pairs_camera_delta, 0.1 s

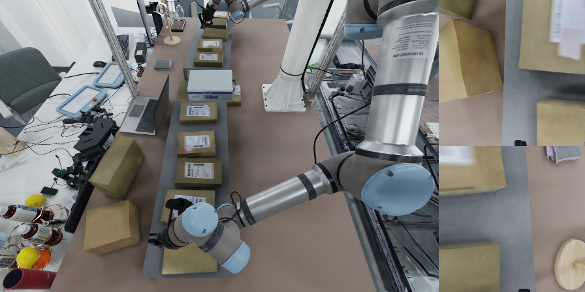R -138 -936 1583, -50 42 76, -85 -43 -32, 0. L -196 330 683, -51 52 69, 86 26 44, 1. Camera 918, 0 -58 -81

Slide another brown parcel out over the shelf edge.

R: position x=-11 y=-12 z=+12 rotation rx=-0.4 ry=+1.3 rz=+0.3 | L: position x=-16 y=+21 z=-14 rotation rx=+0.1 ry=+0.6 rz=-0.8 grip=-1
